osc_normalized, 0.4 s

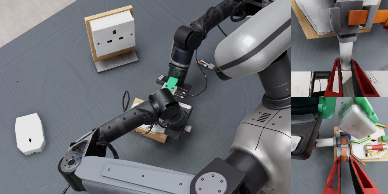R 326 31 88, -25 55 -80, 91 40 -1, 14. L 241 41 73, -11 -34 -93, 37 -89 28, 20. Camera -28 461 1132, 36 -33 -87, -68 -73 0

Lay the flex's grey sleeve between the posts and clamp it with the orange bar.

[-0.003, 0.005, 0.002, 0.000, 0.000, 0.000, 1.00, 0.000, 0.003, -0.001, 0.000, 0.000, 0.000, 1.00]
